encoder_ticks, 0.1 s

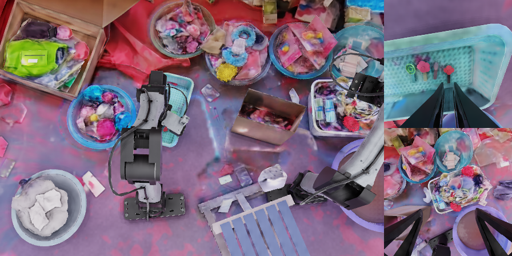R joints -38 78 98 -84 -7 -11, 233 -399 304, 42 -18 -89, -43 -90 -2, 98. L joints -7 98 60 -53 -1 111, 278 207 34, -3 2 -100, -88 47 4, 19. Camera -104 140 1178, 30 -4 -95, -9 -100 1
1610,2934,3166,1093,1971,1923,98,1963,3168,2731,1440,2040,3308,19

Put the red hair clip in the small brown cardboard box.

1610,2934,3166,1093,1971,1923,98,1963,3165,2721,1451,2044,3308,20
